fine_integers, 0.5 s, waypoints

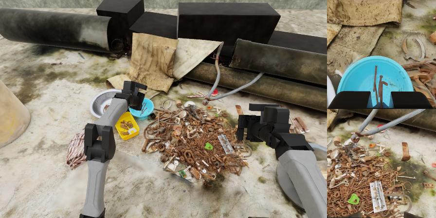R 338 -304 231, 74 1 -67, 1 -100 0, 74. L 596 201 83, 63 -28 -72, -40 -91 0, 3. Camera -51 34 848, 64 3 -76, 3 -100 -1
33758,-30361,23114,-28706,-162,-12655,7400,59633,20101,8300,27220,-5760,10906,256

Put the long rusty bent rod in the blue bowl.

33742,-30353,23070,-28714,-162,-12631,7400,61990,21383,5100,27203,-5295,11104,0
